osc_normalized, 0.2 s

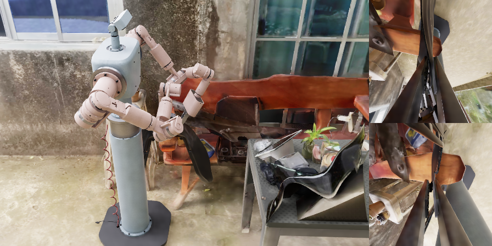R 204 123 65, -3 36 -93, 9 -93 -36, 6. L 294 135 80, -47 -19 -86, 35 -94 1, 8. Camera 504 -1619 1283, -9 82 -56, 99 11 0

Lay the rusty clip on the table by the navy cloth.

[-0.011, -0.127, 0.136, 0.000, 0.000, 0.000, 0.95, 0.000, 0.000, 0.000, 0.000, 0.000, 0.000, 0.96]
